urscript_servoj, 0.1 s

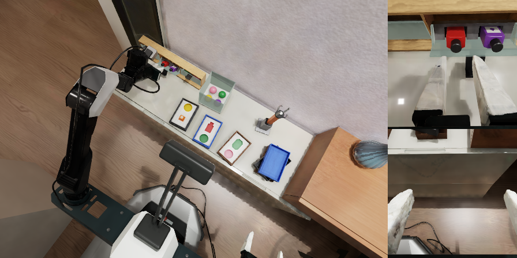R joints -3 0 0 1 0 2, 143 -340 160, 82 -3 -56, -6 -100 -2, 101. L joints 7 108 -75 -26 -10 3, 559 360 71, 76 -6 -65, -8 -100 0, 29. Camera 203 -33 888, 22 13 -97, 50 -87 0
servoj([-0.0456, 0.0068, -0.0030, 0.0138, 0.0078, 0.0307]) # right
rq_move(0) # right
servoj([0.1154, 1.8804, -1.3105, -0.4475, -0.1783, 0.0493]) # left
rq_move(182) # left

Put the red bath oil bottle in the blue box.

servoj([0.1213, 1.8976, -1.3361, -0.4406, -0.1850, 0.0493]) # left
rq_move(179) # left
